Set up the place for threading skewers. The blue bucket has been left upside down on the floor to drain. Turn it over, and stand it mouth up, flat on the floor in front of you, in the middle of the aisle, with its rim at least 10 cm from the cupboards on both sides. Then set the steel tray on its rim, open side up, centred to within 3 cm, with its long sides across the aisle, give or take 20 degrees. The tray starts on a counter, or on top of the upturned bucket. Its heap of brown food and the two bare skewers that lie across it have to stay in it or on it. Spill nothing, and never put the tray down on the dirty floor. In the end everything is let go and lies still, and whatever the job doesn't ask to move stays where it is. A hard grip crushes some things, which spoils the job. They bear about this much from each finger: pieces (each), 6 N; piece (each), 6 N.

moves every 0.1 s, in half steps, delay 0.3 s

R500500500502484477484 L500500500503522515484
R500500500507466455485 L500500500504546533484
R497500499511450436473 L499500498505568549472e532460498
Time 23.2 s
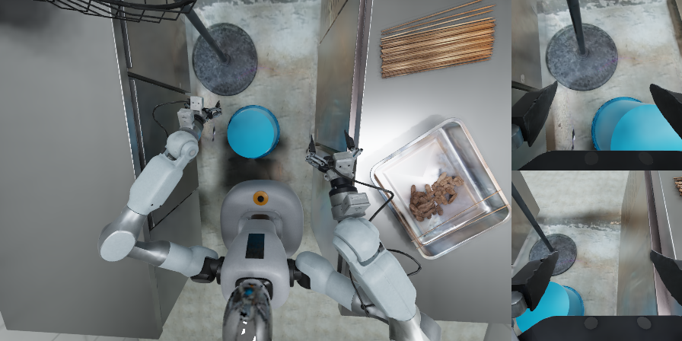C604 R542659244489558580599499514092e603620109 L436730274509581558599499487093e383639159

R502502499512442419481e445450462 L500498500507582559480e548442497
R507506496511438410473e451460472 L493498500510584563472
R507506496510434405481 L492500498508584561481
R507506496512430400472 L493502497507584562473e565448498
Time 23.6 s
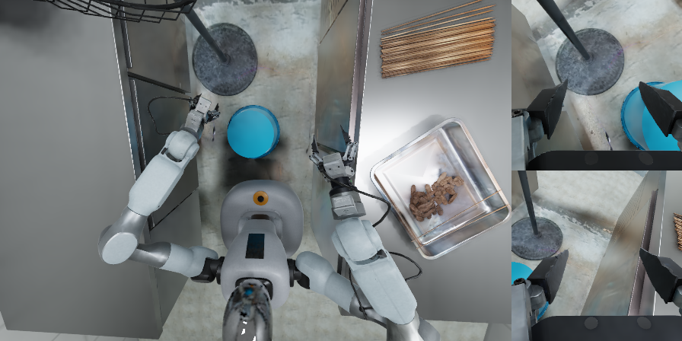C604 R542658245487557581579456543065e600617107 L437730274509581557576532443065e387634158

R507506496512428397480e445462474 L494500499508586564481e571448499
R507506496512430397473e443464475 L490498499508586564472
R509504496511438410481 L490500499507584562480
R503502498511438417473 L493500500510584563472
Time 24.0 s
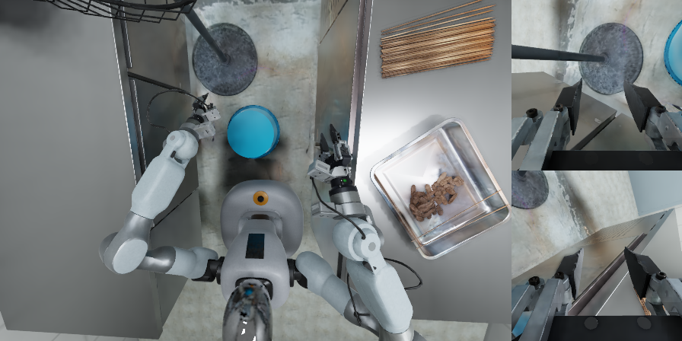C604 R542658244486557581521422559039e593611103 L437731274509581558515556419039e397625158

R504500500512438416481 L493500500510586563480
R503498501514438415491 L494500499507586562490
R502500499512438416500e481490493 L496498500507584562500
R501502497511438417500e489494498 L497496502508586561500e516494499
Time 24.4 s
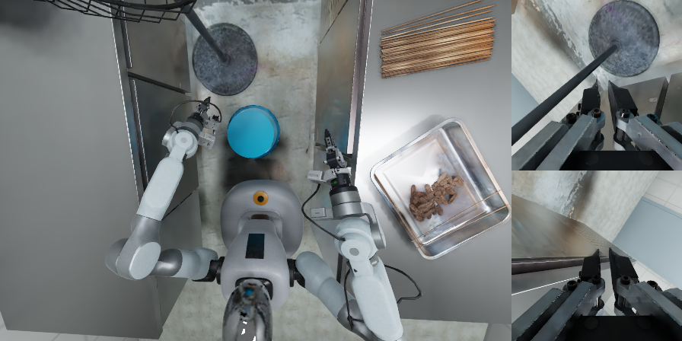C604 R543659244487559580431436535000e585606100 L436731274508581557430546445000e409619158

R502502499511440414500 L497498499508586561500e502498499
R500500500512438416500 L500498500510586560500
R494502499511436417500 L502500499508586561500
R496502498512436416500e499500498 L498502497507586562500
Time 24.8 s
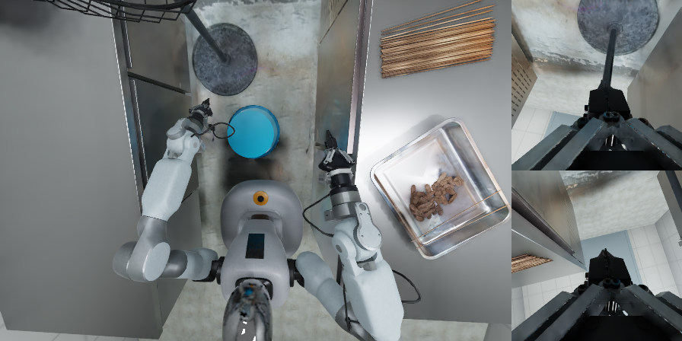C604 R544659244488559580401495490000e584606099 L435730274507581558400505506000e417616159

R494502499512434411500e475486490 L497500499508586561500e503498498
R501504497511434407500 L494510487507558541500e472502494
R502504496511432407500 L499524472505534518500
R488530493508452438500e471486495 L500528467503526512500
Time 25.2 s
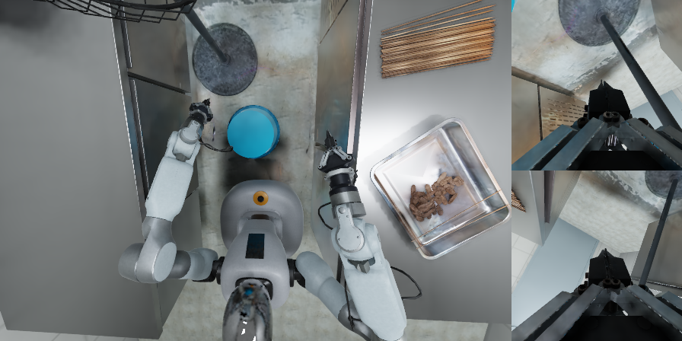C604 R543658245488559580430552451000e585607100 L435730274507581558434460564000e420615158

R477556491500474471500e473486503 L492526469503522512500e470502491
R475566490498484482500 L491522475505520511500e464506492
R473566491499484484500 L498520475504518509500
R469570489499482484500 L499520477504520509500
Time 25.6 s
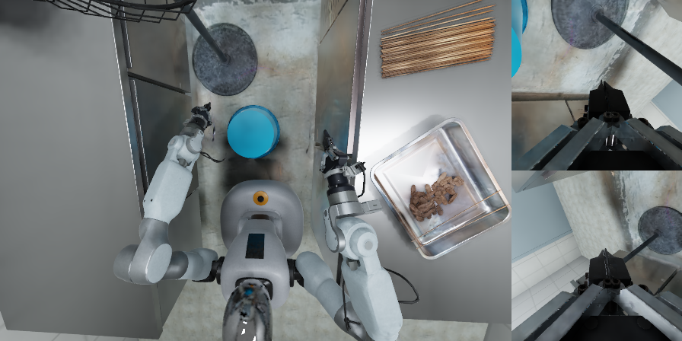C604 R540663244487560579480577439000e581604099 L435735269510580559455450575000e416615157

R467572490496482483500 L494522475505520511500e480504494
R467572490498480482500 L491522475505520511500e475506495
R467570490499480484500 L497522473504520509500
R468574487497482485500e469486529 L496522476505520511500
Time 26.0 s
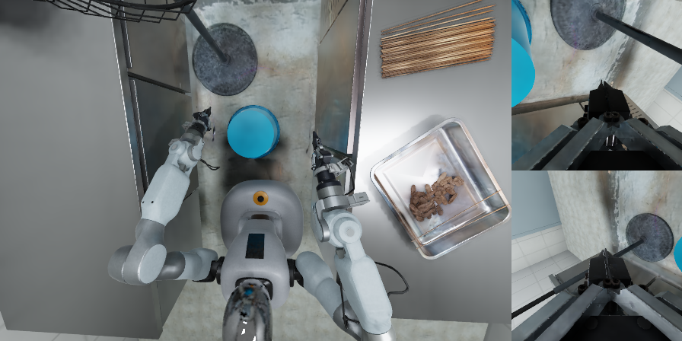C604 R535676243484562577497578437000e578603103 L434739265513579560471445578000e412616156

R469572489499482484500e464486533 L494522475503520512500
R476574489500482481500 L493522474503520512500
R478576488498482482500 L494522475505520511500e482506497
R476576489499480484500 L494522475505518511500e480508499
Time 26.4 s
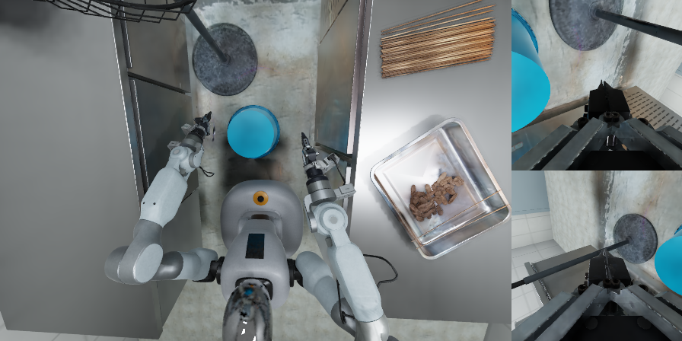C604 R528689241481563576515578439000e575601109 L434743260516578561488441580000e409617156

R476574489499480484500 L496522476505518511500
R481576489497482485500 L497524473505520511500
R482576490500480486500 L494526473505520511500
R484576489500480486500 L494526473505520511500
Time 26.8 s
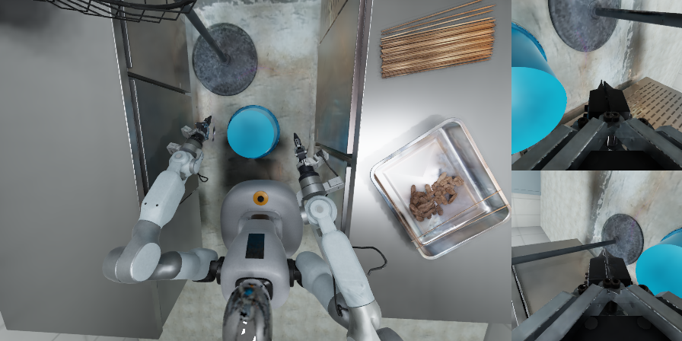C604 R523703240479565573533575443000e570600118 L433747256518577561505437577000e408617156

R487578487499482484500 L495526474503520512500
R488576489499482484500e497518562 L493526474503520512500e489508505
R490578488499480484500e505524566 L494524475506520513500e485510503
R486574490501480487500 L493524474506518510500
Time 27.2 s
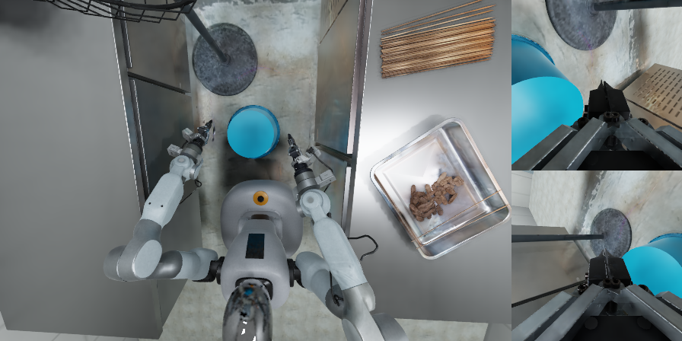C604 R519717238475566571549572450000e567602129 L432752251521576561523435573000e408618157

R489576490501482487500 L494524473505518511500
R494578490500482486500 L493524474505518511500
R495578489500480486500e493532566 L495524474505520511500
R497576492500480486500e495536565 L493526474506518513500
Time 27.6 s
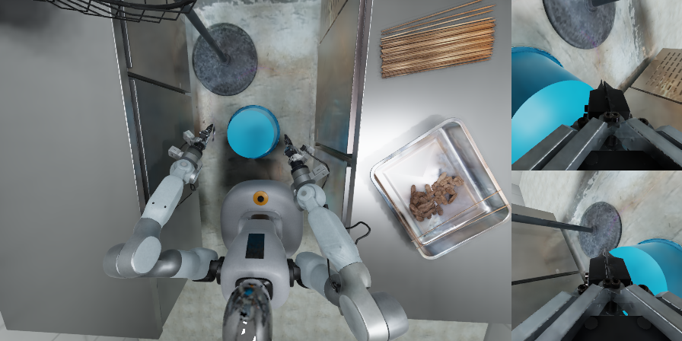C604 R517732237472568568563566460000e566606142 L432756246524575562539434565000e407619158

R497576495501482487500 L494526475508518512500
R496576498501482487500 L495526474506520510500e500514514
R500550496500490493500 L494518483502512506500
R499548498500492493500 L495522484502510506500
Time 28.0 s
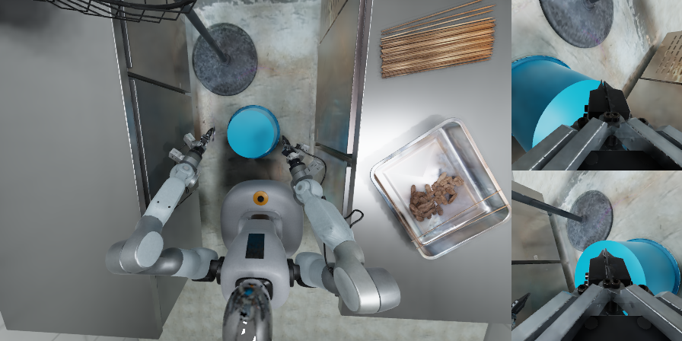C604 R515747235470570565575560471000e562612154 L431760241527574562553435554000e408621160

R494562499501486490500 L495528482505516508500
R497576495498484489500 L494536475505520511500
R502548499498490494500 L495524484503512508500e533512526
R501546502498492497500e468530535 L496534486502512506500e540522536
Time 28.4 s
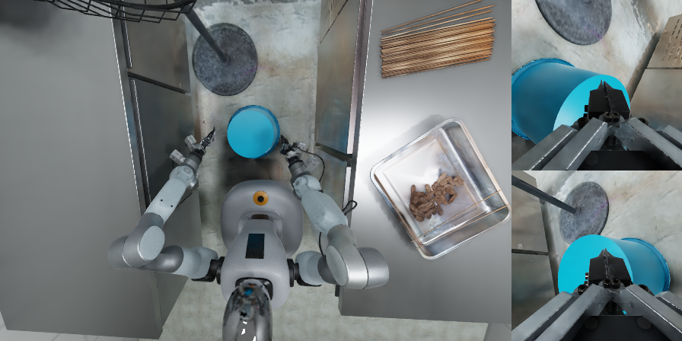C604 R514757234468571563580555477000e558618163 L431764238529573561561436547000e409623163

R497562502498490497500e460544545 L495550482500518507500
R500578500497488495500 L490562480501518509500
R501548502500492496500 L493536493502512506500e530534535
R503548505497498499500 L495544496496506500500e535540539
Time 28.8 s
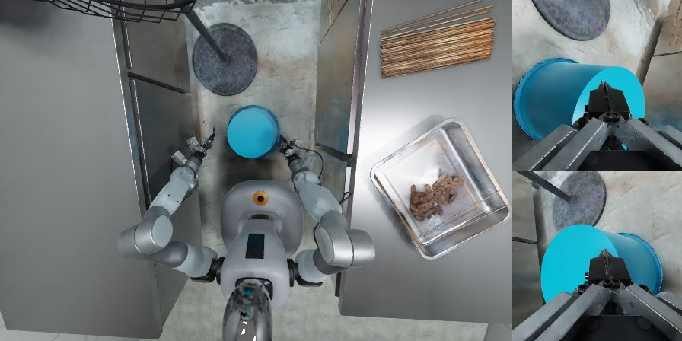C604 R513770234466574559584552484000e553626173 L430773234533574559571440537000e414629170

R499562506492496503500 L498560504494506499500
R498574504491496504500e484560539 L494574502492506498500
R503544508e482538524 L498544504
R502548506494500502500 L500542507496502498500e520544528
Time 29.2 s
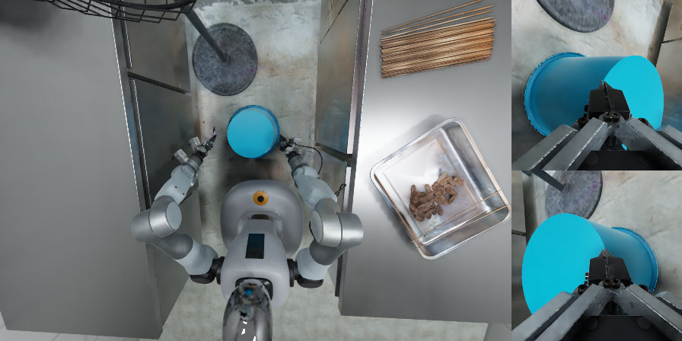C604 R513782234464576554585551486000e549635180 L429783232536576555574441533000e418637177

R502562506491500504500 L502558506493502497500e524558534
R502574506489500505500 L498574504492504498500
R502546506493500504500 L495544508
R502546506495500503500e491542515 L500542507496500498500
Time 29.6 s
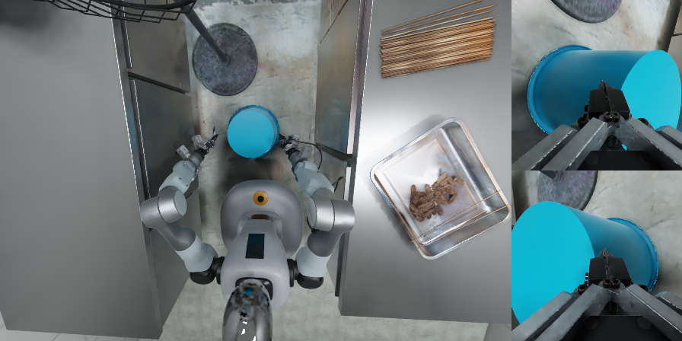C604 R513794234461578550584552484000e548645185 L430795232538578550574442534000e418648183

R502562506491502504500e487554520 L502558506492500498500
R502576503488502503500 L499574503490502499500e516568521
R502546506494500502500 L497544507e517544515
R502546506494502502500 L498544504496502500500
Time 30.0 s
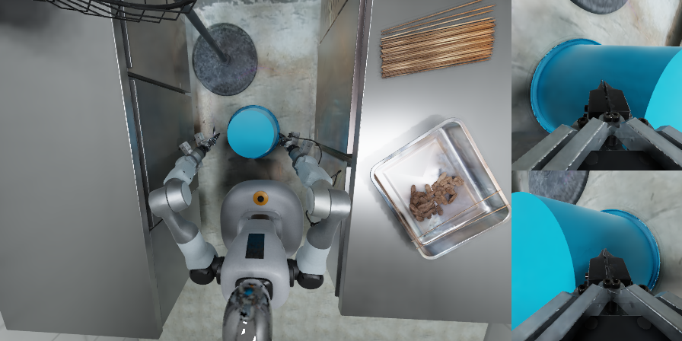C604 R513806235459580545582553480000e548655189 L430806233540580546573442537000e419658187

R500560504491502504500 L498558504493500500500
R501566502491502504500 L498564501491500501500
R502548506494502502500 L500544504
R500538504496502500500e492536505 L500534507497500499500
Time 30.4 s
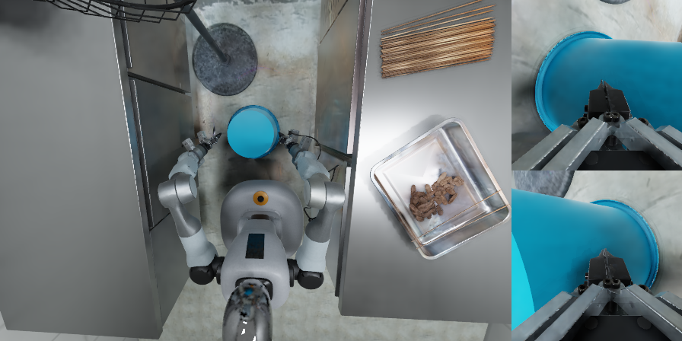C604 R513817235458581540581554476000e548665192 L429817233541582541573444539000e421668190

R500534504496502500500 L499534503494500499500
R498532501496500500500 L497530502
R499524503497500502500 L498522504498500501500e509522503
R499520503 L498518501e509518503
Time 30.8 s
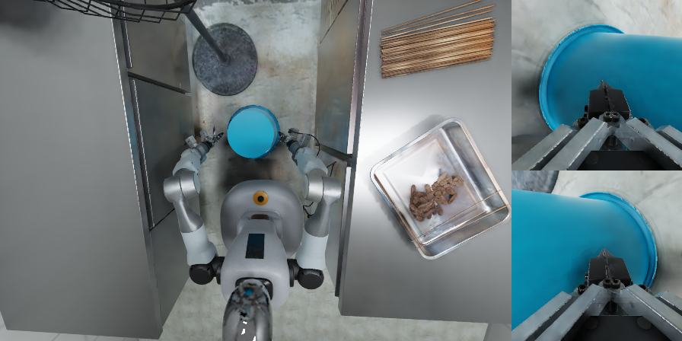C604 R513826235457583536580553472000e548674194 L430826233541583538573446541000e421676191

R501516502498500501500 L499516503498500501500
R500516500 L498516501
R501516502497502499500 L500516500497500499500
R500516500 L500516500
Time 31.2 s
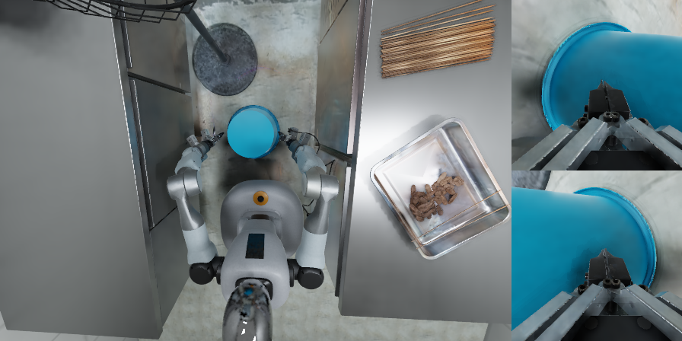C604 R513830235457583535579553471000e548678194 L429830233540584537573446542000e422681191

R498510504 L499510503
R498506501 L498504501
hold
hold
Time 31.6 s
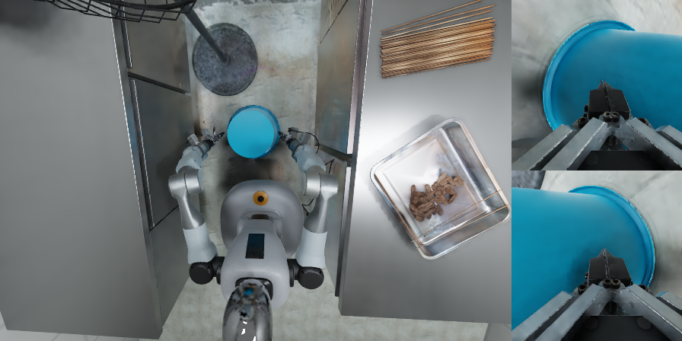C604 R513833235457584534579553470000e548680194 L429833233541584536573447543000e422683191

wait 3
R487502499498500501500 L516504499
R479502497 L531504499499500498500
R477502498498500501500 L536504496
R482504497 L527504497498502497500
R486502500498502501500 L519504497
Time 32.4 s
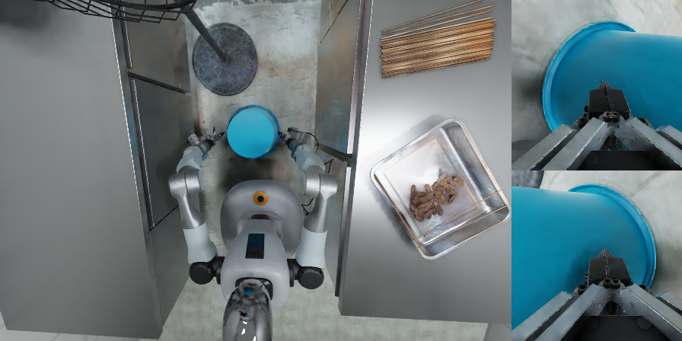C604 R511833235457584534579553470000e547681194 L432833234541584536573446543000e422683191

R487502499 L516502499
R484500498 L519500500501500497500
R482500497 L518502498e493500500
R478500495 L522502498
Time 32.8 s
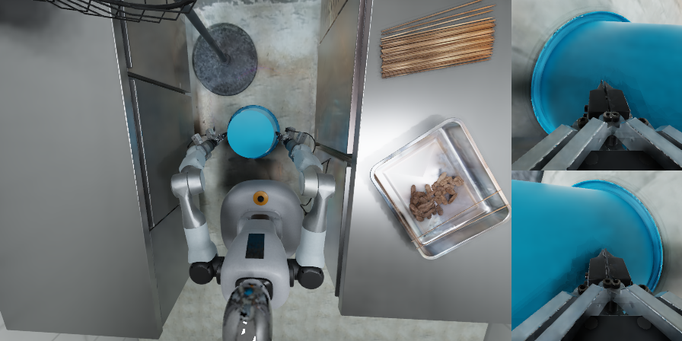C604 R509834235457584533579553468000e546681194 L436834233542584535572446543000e423684192

R476500496e509504499 L524500496
R478498495e509504499 L524498496
R478496495499500506500 L522498498
R478496495 L522498498
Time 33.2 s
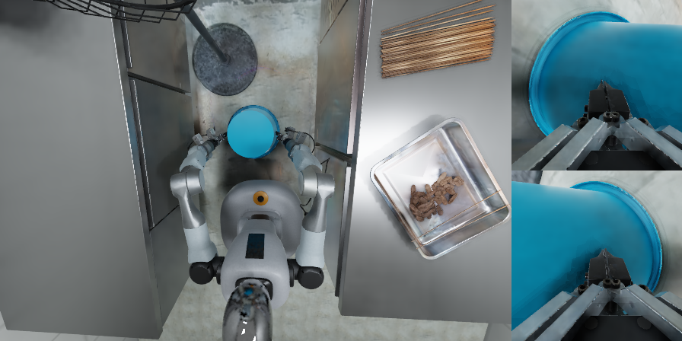C604 R509835235459585534579551468000e546682194 L436834234541584535572446544000e423684191

R478496495 L522498498
R478496495 L522498498
R478496495 L522498498
R478496495 L522498498
R478496495 L522498498
R478496495 L522498498
R478496495 L522498498
R478496495 L522498498
R478496495 L522498498
R478496495 L522498498
R466488496 L532490498
R456478498502498506500 L543480501
R450458508506496506500 L548460512506502494500
R448440522512496507500 L553440527512504492500
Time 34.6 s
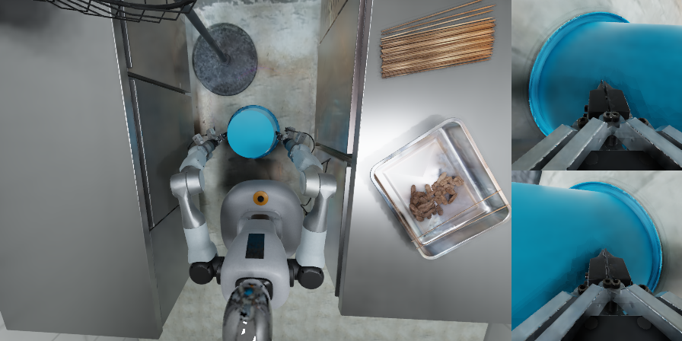C604 R509835235459585534579551466000e547681194 L436834233541584535572447544000e423682191

R450430544521498510500 L555432552522504490500
R453430556526498512500 L556434569531504492500e493474497
R453432564530498514500 L555436574535504492500e491486497
R453434568533498514500 L558434575537506488500
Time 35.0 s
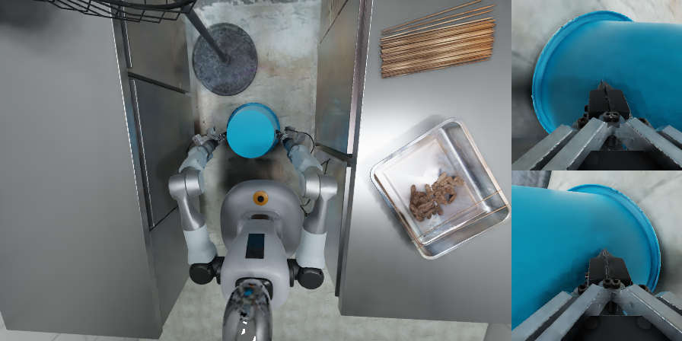C604 R510827241462583541580552470000e546677194 L436827238539582541573445541000e423678191

R455442563533498514500 L557440573537508491500
R452446559532496513500 L556448569538508492500
R452464533519494511500 L556464542523508492500
R451468534522494512500 L554472539523510492500
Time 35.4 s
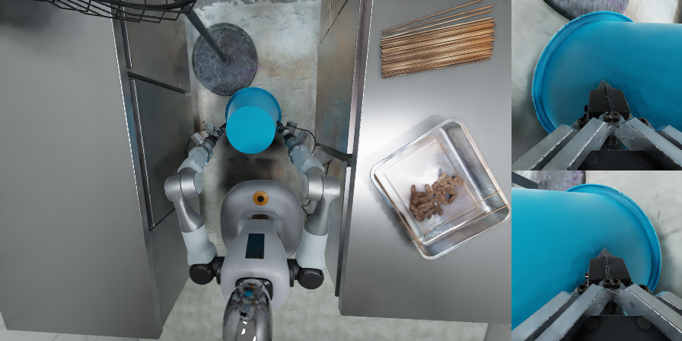C604 R510817256461570560578560481000e548676194 L437817253538570560574438526000e421677191

R452466548529494512500 L553466556534510494500
R453474530519494511500 L554472539523510492500
R458480527518494510500e487530501 L551480534521512496500
R460482533522494512500e486542500 L546482542528512499500
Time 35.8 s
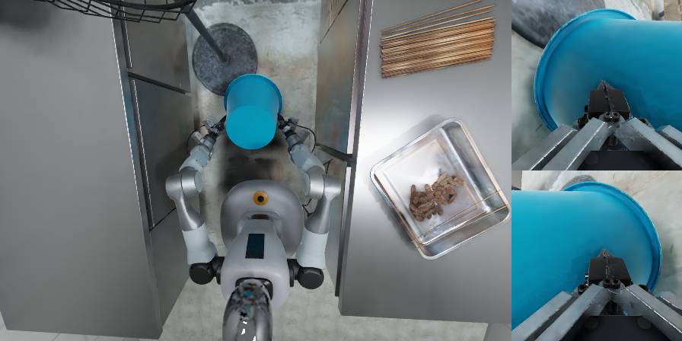C604 R511813265461558572577563491000e549680194 L438813263537558573575436512000e421681191

R461488525518492510500 L547484532524512496500
R467488519516492506500 L543484527521512496500
R467486519518492505500 L541484526519510497500
R470486517516492506500 L537484524518510498500
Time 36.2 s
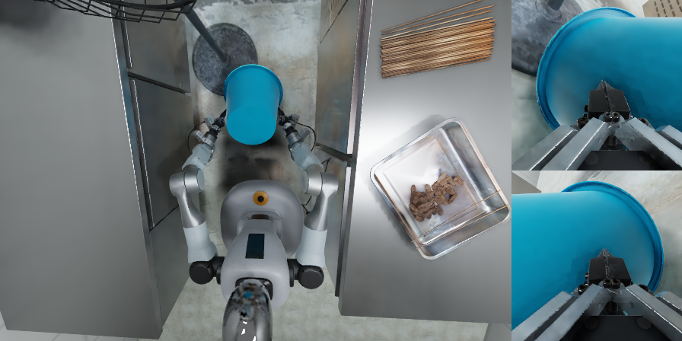C604 R511812271460549578575566497000e549687194 L438812268538549578577436502000e420688191

R471486514512494507500 L535484518515508497500
R472492508510494505500e484520498 L534490512512508497500
R472496504510494505500e484524498 L530498507509508496500
R473504498507492503500 L527502504509508499500
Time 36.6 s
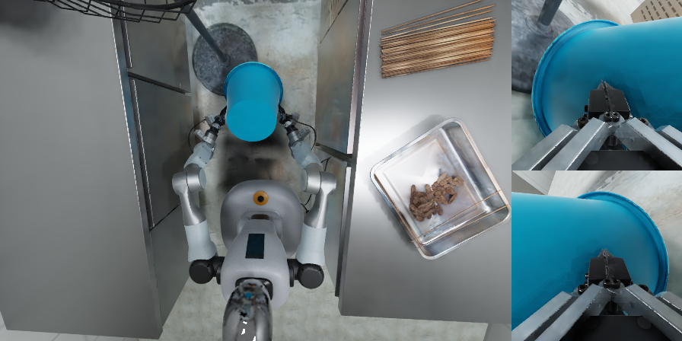C604 R512812275459540582574567504000e550694193 L439812273539540583578438493000e420695190

R475506497505494504500 L525504503509508499500
R475506495505494504500 L525506498506506498500
R475506490502494503500 L525504494503504498500e514512500
R475504487499494503500 L525504491e516506502
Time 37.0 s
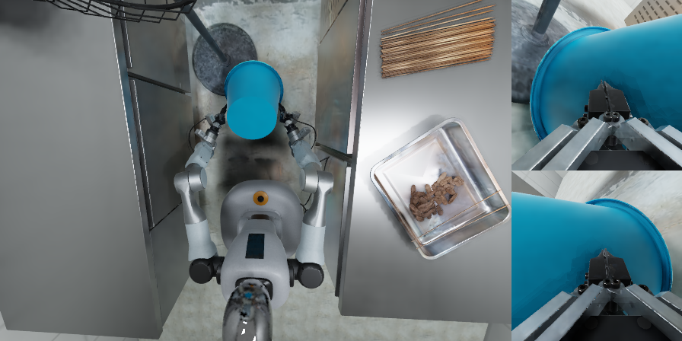C604 R512812278459535584574567508000e549698193 L439812275540535585579440487000e420699189

R474504486498494504500 L525504491499506498500
R474504486498494504500 L525502491499506498500
R474504486499494503500 L525502491499506498500
R476504485498494501500 L525502491499506498500
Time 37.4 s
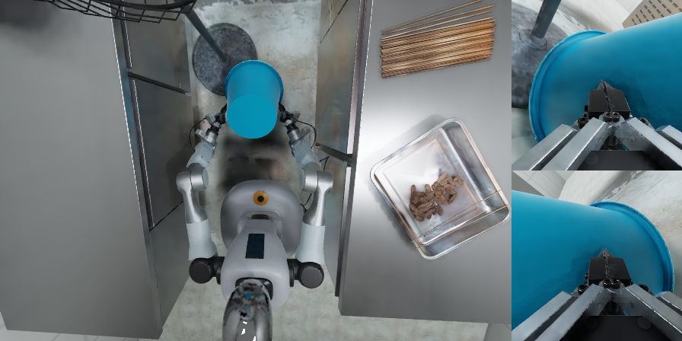C604 R512812278459533585574567510000e549700192 L439812276540533585579440487000e421701189

R476504485497494502500 L525502491498506497500
R474504486497494502500 L525502491498506497500
R474504486499494503500 L525502491499506498500
R474504486499494503500 L525502491499506498500
R474504486498494504500 L525502491499506498500
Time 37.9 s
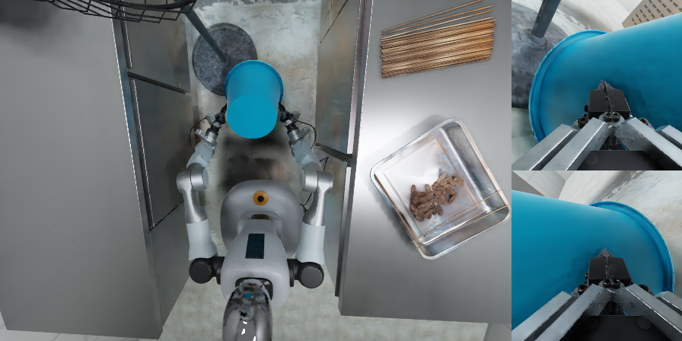C604 R512812278459534585574567509000e549700192 L439812276540534585579440487000e421701189

R474504486497494502500 L525502491499506498500
R474504486497494502500 L525502491499506498500
R474504486499494503500 L525502491499506498500
R474504486499494503500 L525502491499506498500
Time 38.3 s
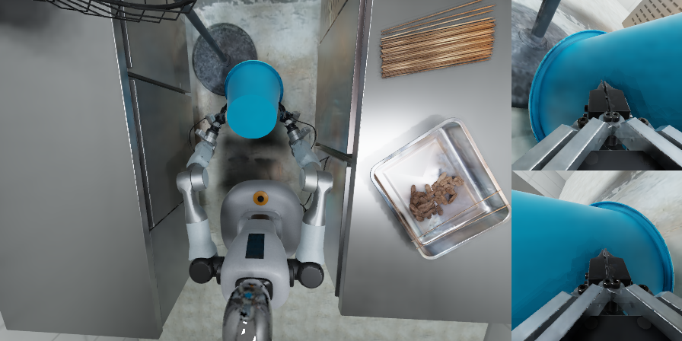C604 R512812278459534585574567509000e549700192 L439812276540534585579440487000e421701189

R474504486499494503500 L525502491499506498500
R474504486497494502500 L525502491
R474504486497494502500 L525502491
R473500477498494501500 L527500483
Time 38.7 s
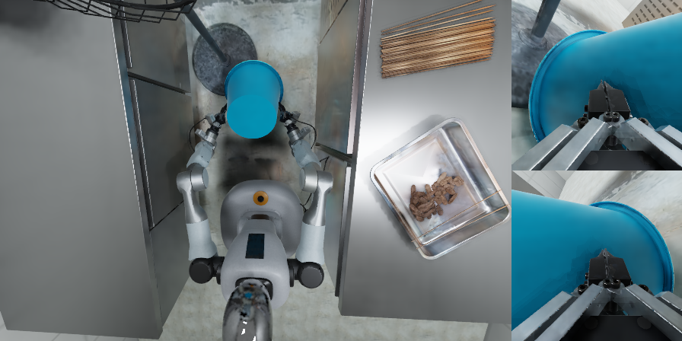C604 R512812278459533585574567510000e549700192 L439812276540534585579440487000e421701189

R469498467498494501500 L529498472
R468496454498494501500 L531496459499506498500
R469494444498492501500 L531494449499506498500
R467494431487490501500 L531494437485506495500
